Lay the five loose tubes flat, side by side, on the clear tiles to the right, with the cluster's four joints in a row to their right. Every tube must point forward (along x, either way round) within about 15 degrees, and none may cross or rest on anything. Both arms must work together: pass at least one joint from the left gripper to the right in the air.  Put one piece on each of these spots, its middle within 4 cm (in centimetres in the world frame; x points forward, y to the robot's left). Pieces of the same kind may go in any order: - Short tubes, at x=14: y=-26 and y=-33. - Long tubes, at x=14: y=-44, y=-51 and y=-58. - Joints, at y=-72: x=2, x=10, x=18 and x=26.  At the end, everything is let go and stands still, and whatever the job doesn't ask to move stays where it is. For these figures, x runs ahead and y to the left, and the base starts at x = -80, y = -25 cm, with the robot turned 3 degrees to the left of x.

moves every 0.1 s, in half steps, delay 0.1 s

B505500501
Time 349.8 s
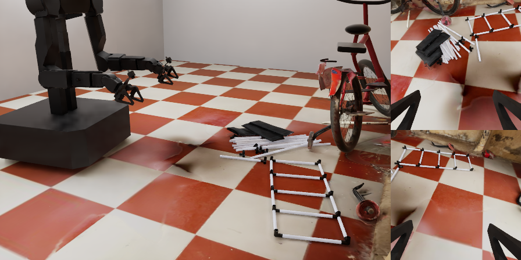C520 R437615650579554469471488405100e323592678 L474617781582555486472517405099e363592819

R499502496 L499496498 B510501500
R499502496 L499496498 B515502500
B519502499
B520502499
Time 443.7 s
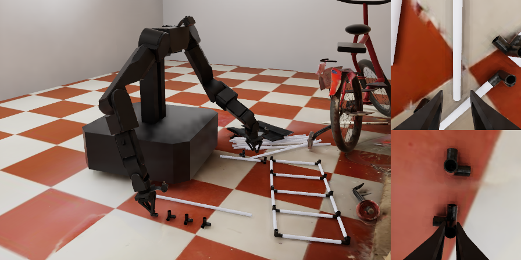C520 R458716577528596494483499401016e428594590 L592712729519598510545501410037e540624765

R498494501501500502518 L503520501
R498486501 L502526506
R503474501 L503530509501500502500
R501464497 L501532510
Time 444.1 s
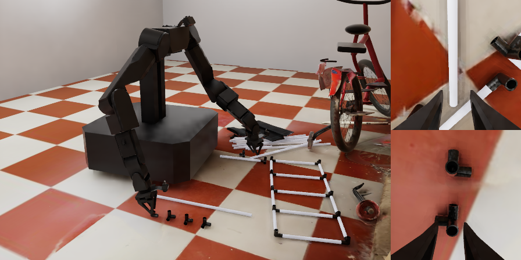C520 R459714578527596494483499401033e428592589 L593716728519598508544499410037e541623762

R496462499 L500530513
R500464500 L499528509
R503470503 L499522509
R503476501 L497518510
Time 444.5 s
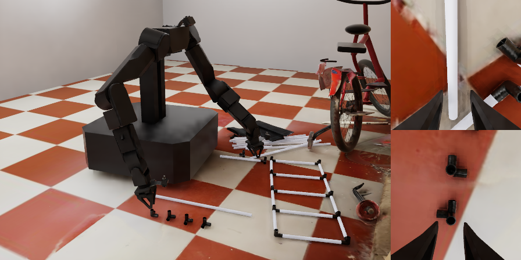C520 R458708577527596494484498401033e427587587 L594720729519598509544500410037e543622758

R501486502 L498510507
R500492500 L496506508
R500496500
R499496498
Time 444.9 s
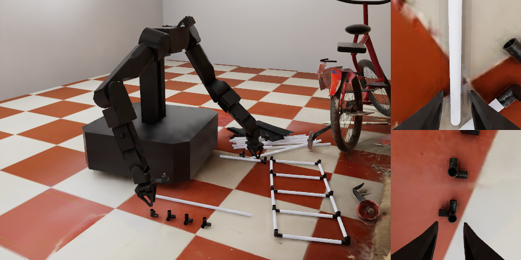C520 R458707578527596494484499401033e426585586 L594721729518598510544500410037e543622757

R499496498
R499496498
R497496499
hold
hold
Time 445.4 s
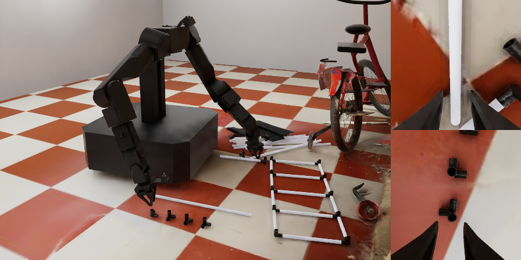C520 R458706578527596494483499401033e426585586 L594721729518598510544500410037e543622757

L499504503
L499504503
L499504503
hold
R523488494500500500519 L500502500500500500463
R545472490499500498519 L500502500500500500463
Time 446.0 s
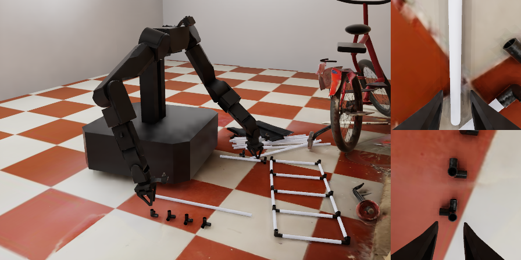C520 R457706578526597495483499402041e426584585 L594721729518598510544500410024e543622757

R592446484499500496511 L500502500500500500477
R625430481 L500502500500500500489
R658416480500498489500 L497496503499498498489
R656414478500498489500 L494488506501494497489
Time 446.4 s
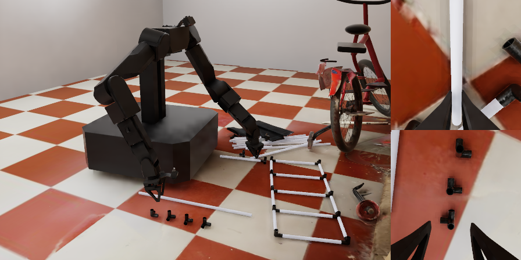C520 R474694575524597495482499402052e429579582 L594721730518598510545501411012e542623758

R649420494501498491500 L489478504500494494490
R647422507506498492500 L487472507502494493490
R646432546514498491500 L483466495503496490490
R642440566517500490500 L482460479502498489490
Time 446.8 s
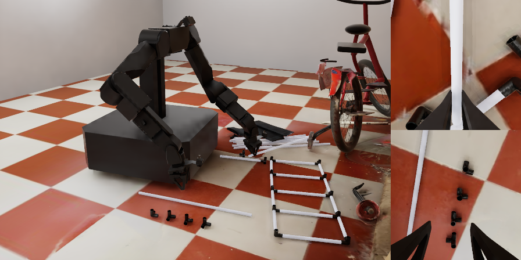C520 R498679574524597497481502402052e435577580 L590716731520597515550503414012e538625762

R640452594526498489500 L474448456500502487490
R639456603526496491500 L467440450499504485490
R637452593524498489500 L461436427489516487490
R639448591524500489500 L456434412483528489490
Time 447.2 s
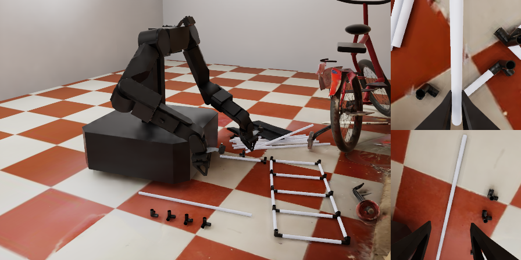C520 R522671591526596514481519404052e443584581 L584706723526595515550500413012e532628765

R634450590524500489500 L454436402478542491490
R635448592524500489500 L454440408476546492490
R630448591523498492500 L454444419478548491490
R630448591523498492500 L448446414476548494490
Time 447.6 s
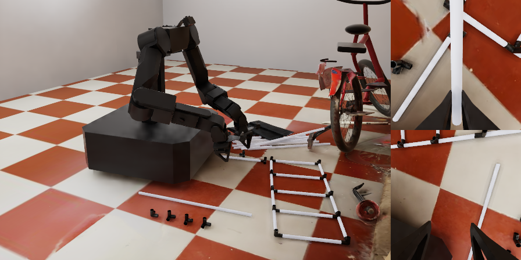C520 R545661609529591529481535408052e457594585 L576694704531595491524483404012e531629768

R632450589523500492500 L446444409475548494490
R626458585524500496500 L449444410476546494490
R623460583525500498500 L451438403474548492490
R624460581522502496500 L456436405474548492490
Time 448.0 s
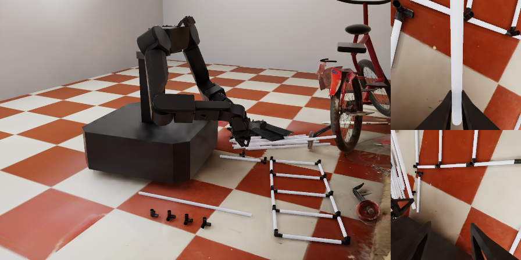C520 R568651627532583545483552416052e476600593 L564685685525590465494465406012e533627770

R620484587518502498500 L462440416476544492490
R615510595516502498500 L463448426480540492490
R590562591511500500500 L467462444485532495490
R568596584 L476470456488524496490
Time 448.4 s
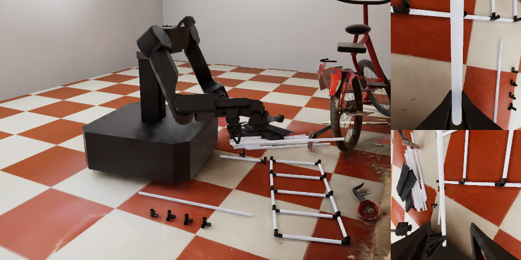C520 R590650645536576555486562423052e495604604 L558675670516583446468452418012e537625768

R541602555499502509500 L485482476495514498490
R531584538496502508500 L490494491499506498490
R522540513 L494496494
R514512497 L494496494
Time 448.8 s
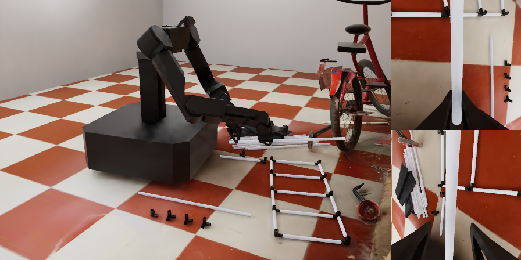C520 R595666655533576555483563424052e504608614 L557673668514581444464451420012e539624767

R511498496 L494496494
R511496496 L494496494
R509498497 L496496495
R509498497 L499496496
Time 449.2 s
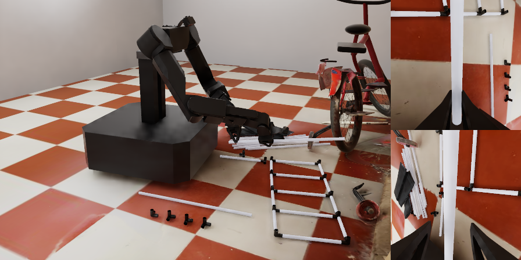C520 R595666655534577555483562424052e505608615 L556673667514581443463451421012e539624767

R508498497
R504500501
R501502504
R501502504
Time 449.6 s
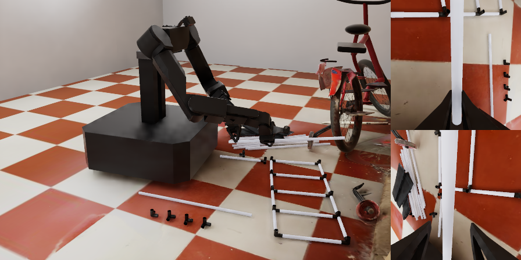C520 R596666654534577554483561423052e505607615 L556672667514581443463451421012e539624767

R501502504
hold
hold
hold
R500500500500500500460
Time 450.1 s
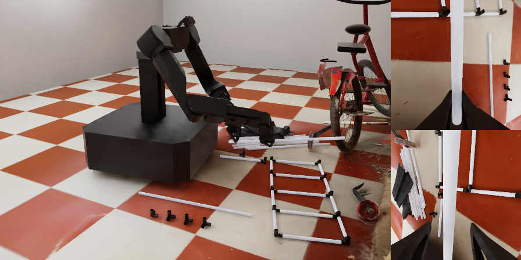C520 R596666654534577554483561423052e506607615 L556672667514581443463451421012e539624767

R500500500500500500460
R500502500500500500462
R500502500502500499483
R500502500500500500489
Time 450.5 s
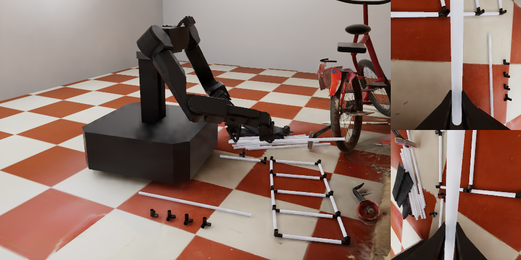C520 R596665654534577554483561423012e506607615 L556672667514581443463451421012e539624767

R500502500500500500489
R499502498500500500489
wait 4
B499504500
B496508500
B494512500
B492516500
B490517500
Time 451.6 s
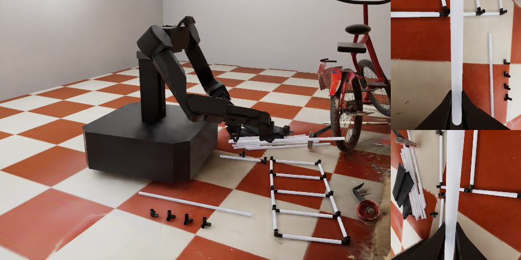C520 R596665656534577554484561423012e506607617 L556672669514581443463451421012e539624769

B490517500
B489517500
B490517500
B490517500
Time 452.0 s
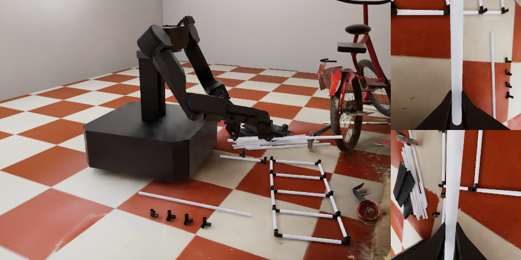C520 R595665661534577554484561423012e505607622 L555672673514581443463451421012e538624774

B490517500
B490517500
B489517500
B489517500
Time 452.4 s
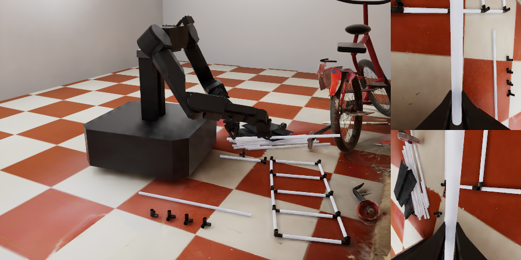C520 R595665665534577554484561423012e504607626 L555672678514581443463451421012e538624778

B489517500
B490518500
B490518500
B490518500
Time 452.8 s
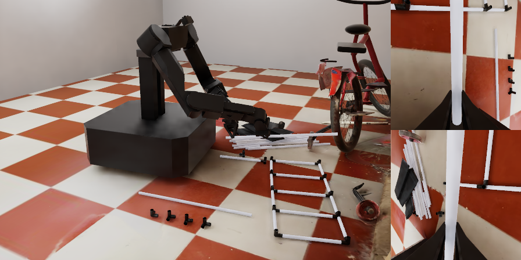C520 R594665670534577554484561423012e503607631 L554672683514581443463451421012e537624783

B490517500
B490517500
B490517500
B490517500
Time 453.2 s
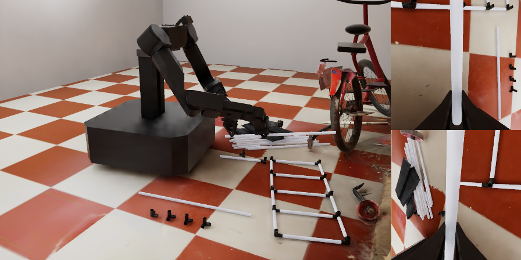C520 R593665675534577554484561423012e503607636 L553672688514581443463451421012e536624788

B489517500
B489517500
B489517500
B490517500
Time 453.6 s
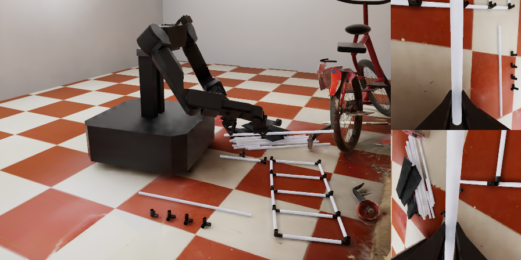C520 R592665680534577554484561423012e502607641 L552672692514581443463451421012e535624793

B490517500
B490517500
B492513500
B494509500
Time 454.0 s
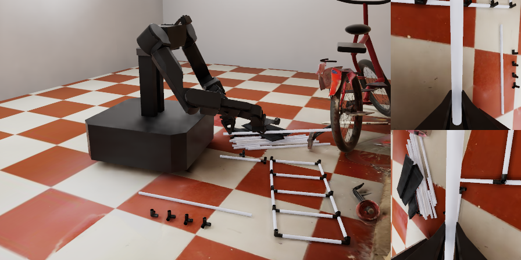C520 R591665685534577554484561423012e501607645 L551672697514581443463451421012e534624797

B497505500
hold
hold
hold
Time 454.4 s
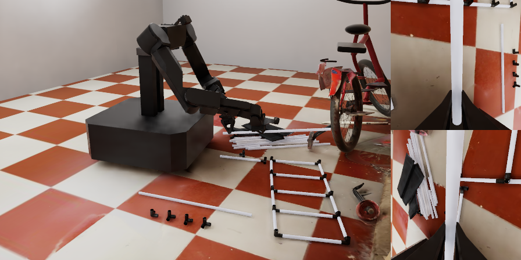C520 R591665686534577554484561423012e501607647 L551672698514581443463451421012e534624798

L500502500500500500519
L500502500500500500519
L500502500500500500517
hold
hold
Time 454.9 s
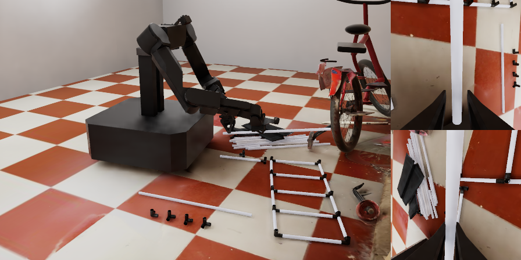C520 R591665686534577554484561423012e501607647 L551672698514581443463451421029e534624798

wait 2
L498494505
L496486512
R490506482496500501490 L494474519
R480510467492500503490 L496470531
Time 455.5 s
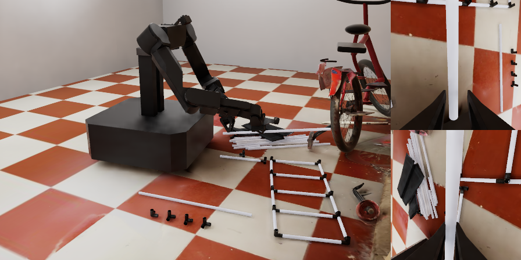C520 R591665686533577554484561423012e500607645 L550669698513581442463450422029e534624800

R459522432486500507490 L505476551504496501500
R444526409480500509490 L507482561508492504500
R431532391476500511490 L517508571513486506500
R419540386475500513490 L525526576516482509500
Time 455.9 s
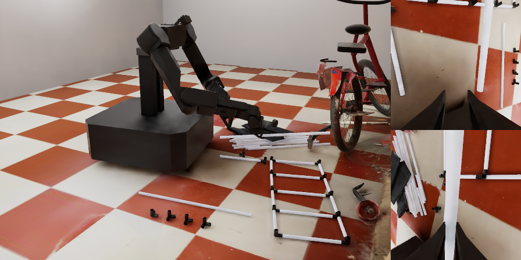C520 R584668669530584544481551416012e495604639 L551665708514584447468454418029e535622806

R414544382475498513490 L526544584519480512500
R414542382475498513490 L523552589522480513500
R415540381473500514490 L526556591524478513500
R416540383473498514490 L530556589524476513500
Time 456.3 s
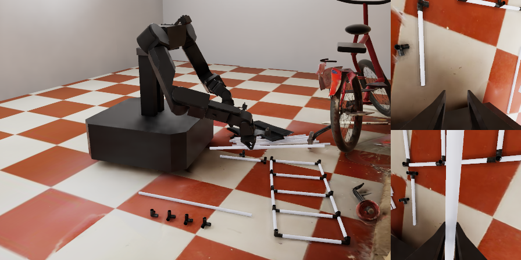C520 R569674644523593528477533409012e485601629 L556671722514590460481462409029e535621811

R414542384475498513490 L528558592524476513500
R412544378474500516490 L527558594524478513500
R398552379474504518490 L526558597524476515500
R388556387476504517490 L527556599524476515500
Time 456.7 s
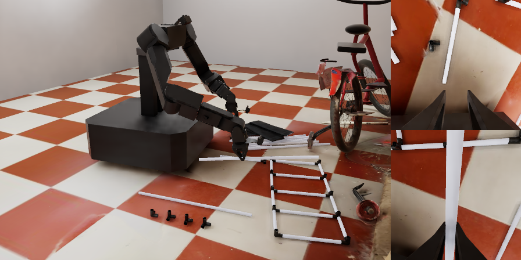C520 R556680622517598512477515404012e477597623 L561680737511596474497474403029e535619815

R369564424481504517490 L526556597524476513500
R355572452485506518490 L529556598524476513500
R351574498492504513490 L528556596524476513500
R359570533498502511490 L530556596524476513500
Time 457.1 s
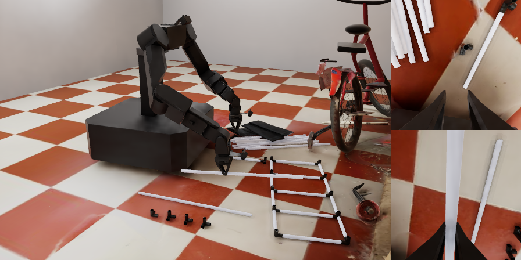C520 R530692609508600499470502405012e465597620 L565688752505599489512488401029e535618818

R369564555503502508490 L524566580520480510500
R374560558505504507490 L526572567517484507500
R373558556506504506490 L515572541510490505500
R374558551505506507490 L504570518506494504500
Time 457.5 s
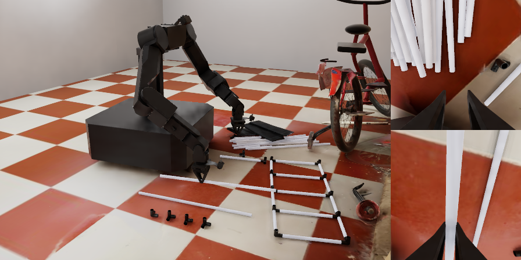C520 R506705619503600500468501405012e452601621 L570700764501600500521499402029e535619817

R405568538502504506490 L494562502501496504500
R440578528503502503490 L491556505501494504500
R472572510 L492544513503494503500
R483562506 L488538513504496505500
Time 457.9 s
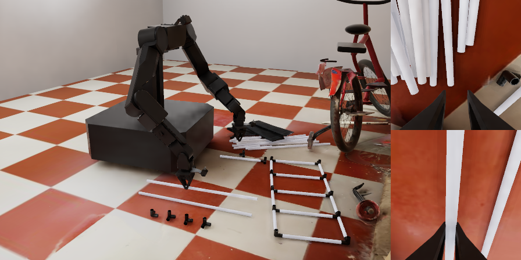C520 R493717624502600502465503406012e446605624 L571708762502600499522499402029e535621813

R489536498 L485528512
R497514491 L486518507
R504502492 L487512507
R502502495 L489512504
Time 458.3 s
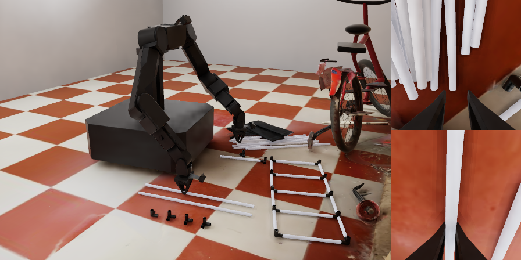C520 R491721624501600502464502407012e448608627 L571710763501600500522500402029e534621811

L489512504
L489512504
L489510504
L492508503
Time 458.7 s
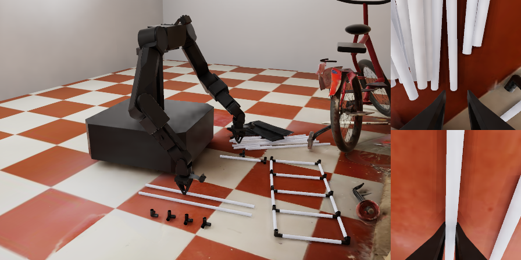C520 R491721624501600502465502406012e448608627 L570711764500600501522501403029e534622811

L498504501
hold
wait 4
R501502502500500500523 L500512500
R501502502500500500523 L500524500
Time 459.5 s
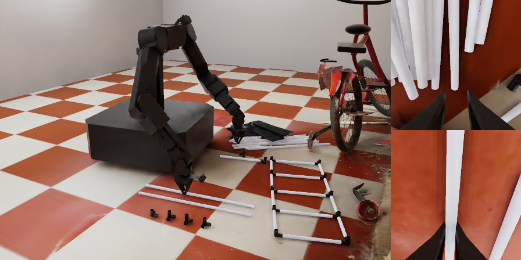C520 R491721624501600501465502406015e448608626 L570712764500600500522500403029e534622810

R501480502500500500519 L497538503
R501458502 L496546506
R504446505 L497542510
R497446497 L499534509
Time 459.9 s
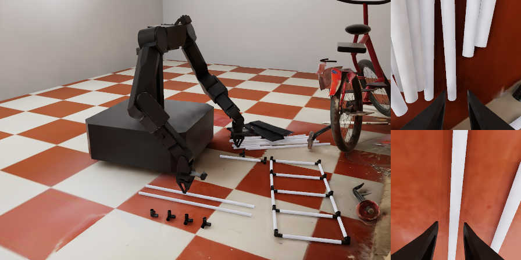C520 R493717624500600500465501406033e447606625 L569719763500600499522499402029e533623808

R489470504 L503516508
R489490510 L504504505
R488500508 L507500502
R488502508 L507500502
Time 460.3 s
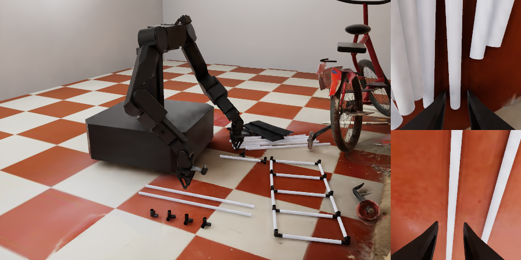C520 R493711623501600500466500406033e444602622 L568722764499600500522501403029e533624805

R487502507 L507500502
R487502507 L507500502
R491502503 L507500502
R496500499 L507500502
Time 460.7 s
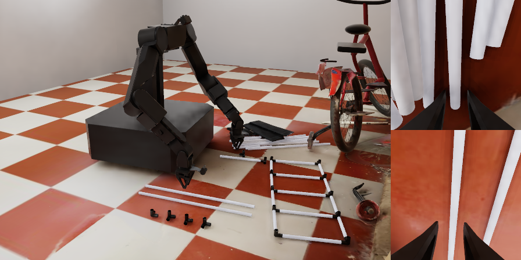C520 R492712625501600501466502406033e444602622 L568722764499600500523501403029e533624805

R499500496 L507500502
R499500496 L507500502
L507500502
L507500502
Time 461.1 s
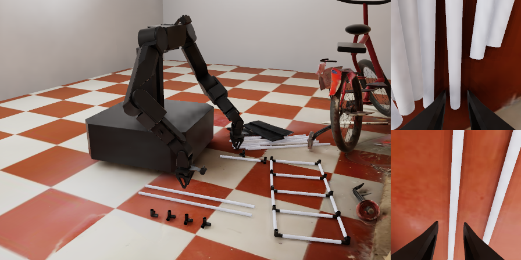C520 R492711624501600501465501406033e443602622 L568722764499600500523501403029e533624805

L507500502
L507500502
R508480504500500500519 L507500502499500498471
R516456509500500500519 L507500502499500498471
R536416519501498497511 L504500505500500500483
R553390528 L505500502500500500489
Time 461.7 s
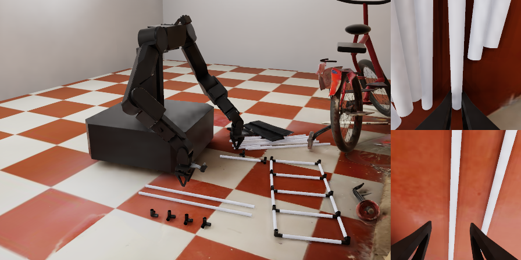C520 R492704624498600500463499407052e442598620 L568722763499600500522500402012e533624806

R580382546510494488500 L505490502501506497489
R600388560517494483500 L502480499499512498489
R624404566522494477500 L496462489499514496490
R628418571527494473500 L492450484500516494490
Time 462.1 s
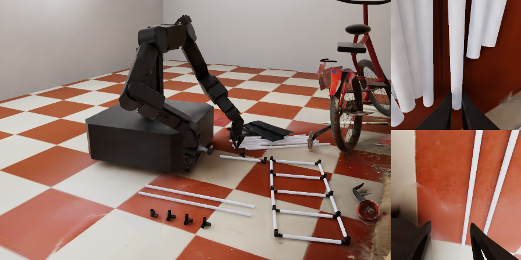C520 R506684634503599511465511407052e442593616 L569719764500600501520501402012e533624807

R624432572529496475500 L477436455497506492490
R627438582532494476500 L462428437496494495490
R630436583531494474500 L449420395479504495490
R627436576529496475500 L451412369468516493490
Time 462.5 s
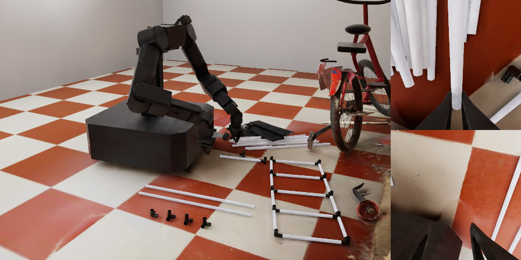C520 R527671649516593533471536411052e450596618 L565706757503600501522500402012e533623810

R621438571530496477500 L453408347455534493490
R623440571531498478500 L457414343449546493490
R622442567531500478500 L457420356451548494490
R622440569531498478500 L460420364453548493490
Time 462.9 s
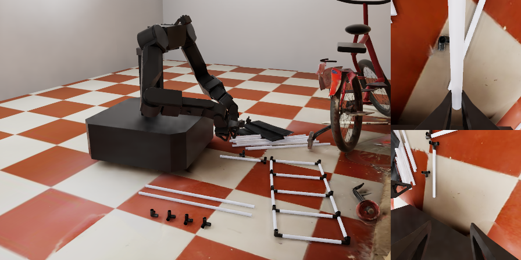C520 R548659665528580553481559421052e461602623 L558690729504595469497469405012e532624808

R615470578526498482500 L466416359452546492490
R613500585520500484500 L464416358453546493490
R587548590513500493500 L463434386464538494490
R567580586 L472452417475528494490
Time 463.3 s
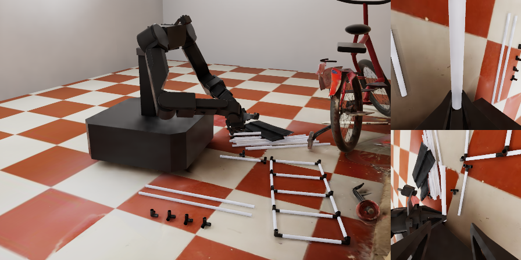C520 R568656681536566565490573432052e475609632 L554674703495581441469443424012e535623804

R545584565 L481478458487516498490
R535566549 L489498487496506501490
R526532518 L489506500
R517512500 L489504500
